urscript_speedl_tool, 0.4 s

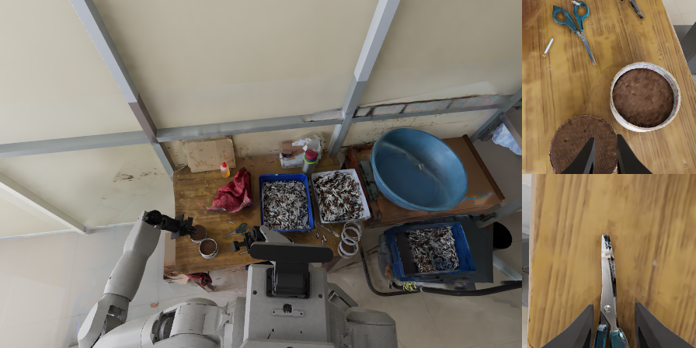R -56 1415 376, -26 96 -8, -27 0 96, 28. L -309 1309 426, 67 74 -3, -5 0 -100, 15. Camera 1432, 0 87 49, 100 0 0

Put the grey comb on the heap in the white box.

speedl(in_tool([-0.011, 0.000, -0.090, -0.02, -0.02, 0.06]), a=5) # right
rq_move(173) # right
speedl(in_tool([0.000, 0.000, 0.000, 0.00, 0.00, 0.00]), a=5) # left
rq_move(208) # left
